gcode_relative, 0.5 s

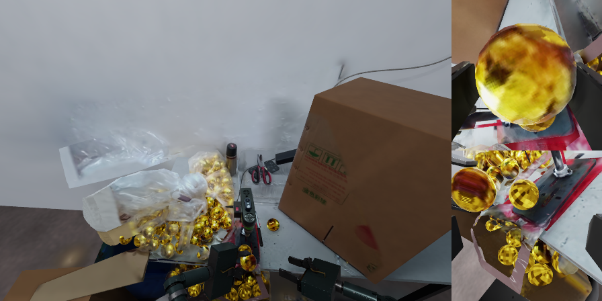R 376 -227 122, 49 77 -40, 62 -64 -45, 80. L 393 -74 122, 38 -77 -51, -65 18 -74, 55. Base. Camera 105 -1 891, 77 -1 -64, -1 -100 0

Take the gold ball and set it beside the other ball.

T1 G91 G1 X-35.3 Y29.4 Z8.3 A6.4 B2.7 C6.4 S79.9
T2 G91 G1 X-32.4 Y-49.1 Z-9.8 A-10.1 B0.3 C-4.2 S43.5
